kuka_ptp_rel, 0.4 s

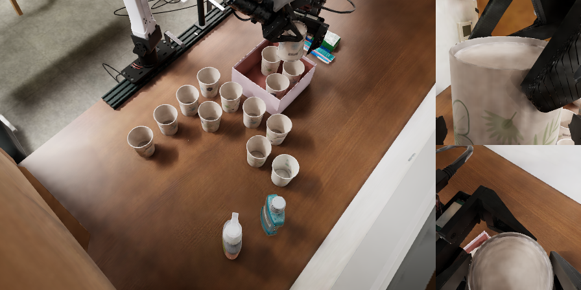R joints 15 87 80 -31 -23 -17, 407 -73 302, 59 56 -59, 69 -72 0, 54. L joints -23 111 62 47 53 0, 407 -68 251, 25 -97 -1, -97 -25 3, 91. Camera 665 -661 871, -30 35 -89, 76 65 0

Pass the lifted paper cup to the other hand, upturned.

R: PTP_REL {A1 -0.06, A2 0.15, A3 0.08, A4 0.04, A5 -0.05, A6 -0.04}
R: GRIP(48.2)
L: GRIP(91.6)
